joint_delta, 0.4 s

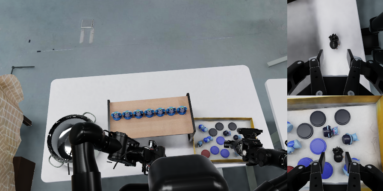R joints 88 -55 -52 101 -47 -5 -17, 340 -366 68, 41 -3 -91, -7 -100 1, 43. L joints -90 8 32 -103 102 -23 12, 269 14 70, 16 -35 -92, -97 9 -20, 52. Camera 10 48 1278, 44 3 -90, 1 -100 -2

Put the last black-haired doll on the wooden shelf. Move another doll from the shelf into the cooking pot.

R499499501490508510503499 L520499484512527484489501
